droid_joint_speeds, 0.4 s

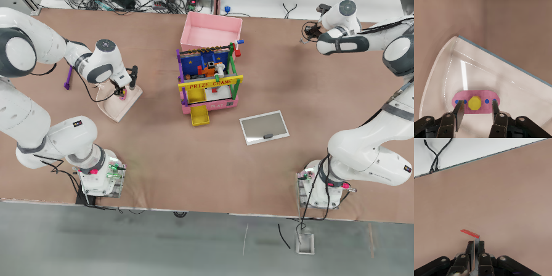R joints -28 45 29 -96 -48 159 46, 774 -535 89, 43 -1 -90, -22 -97 -10, 7. L joints 32 7 -39 -154 37 155 50, 385 490 50, 0 18 -98, -100 -2 0, 38. Camera -207 10 1090, 32 1 -95, 5 -100 1

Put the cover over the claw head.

[0.00, 0.00, 0.00, 0.00, 0.00, 0.00, 0.00, 1.00, -0.02, 0.09, 0.06, 0.03, 0.18, 0.02, -0.13, 0.55]
